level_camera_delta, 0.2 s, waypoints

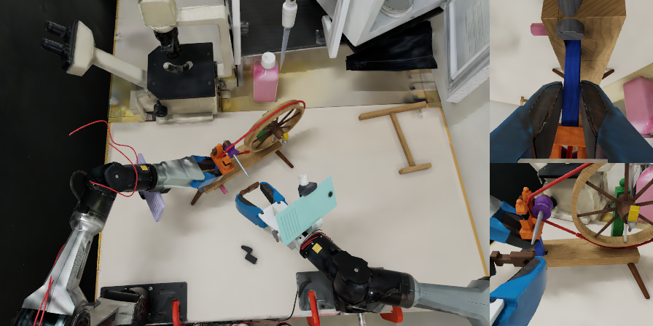R 9 763 183, -58 41 70, 81 24 53, 48. L -82 828 265, 58 77 28, -50 6 86, 16. Camera 984, -1 95 32, 100 1 0

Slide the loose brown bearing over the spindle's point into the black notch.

R496500504500500499458 L500500500500500500484
